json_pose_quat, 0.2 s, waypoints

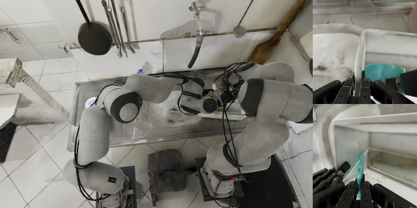R 376 -348 108, -3 61 -79, -14 -79 -60, 7. L 398 -282 98, 45 -13 -88, -15 -99 7, 14. Camera -104 36 1135, 47 -3 -88, -11 -99 -2
{"right": {"position": [0.376, -0.348, 0.108], "rotation": [0.319, -0.945, 0.063, 0.037], "gripper": 0.007}, "left": {"position": [0.398, -0.282, 0.098], "rotation": [0.051, 0.968, -0.067, 0.238], "gripper": 0.014}}

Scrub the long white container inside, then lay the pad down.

{"right": {"position": [0.369, -0.363, 0.101], "rotation": [0.300, -0.950, 0.069, 0.054], "gripper": 0.000}, "left": {"gripper": 0.000}}
